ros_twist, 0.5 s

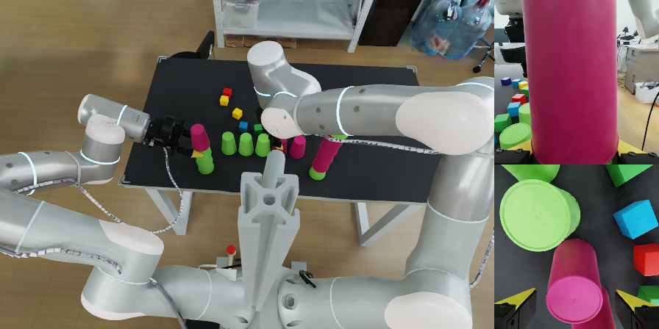R 539 -43 78, -8 -16 -98, 94 -33 -2, 64. L 452 241 134, -9 -94 -34, -100 9 1, 53. Camera -90 49 962, 50 3 -86, 6 -100 0

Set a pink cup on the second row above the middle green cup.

right_twist: {linear: {x: -0.022, y: 0.075, z: 0.110}, angular: {x: 0.11, y: -0.04, z: 0.00}}
right_gripper: {position: 0.072}
left_twist: {linear: {x: 0.002, y: 0.002, z: 0.000}, angular: {x: 0.00, y: 0.00, z: 0.01}}
left_gripper: {position: 0.047}
